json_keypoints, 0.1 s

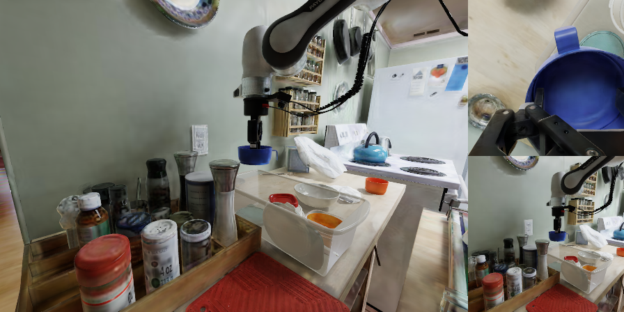R 523 261 181, -3 1 -100, -57 82 3, 75. Camera 137 692 288, 73 -65 -20, -66 -75 1
{"arm": {"points": [527.4, 259.1, 301.1, 550.2, 221.6, 179.8, 496.4, 299.6, 182.5]}}

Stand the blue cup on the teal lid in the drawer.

{"arm": {"points": [519.6, 265.4, 306.2, 550.3, 221.1, 186.2, 489.4, 309.8, 186.1]}}
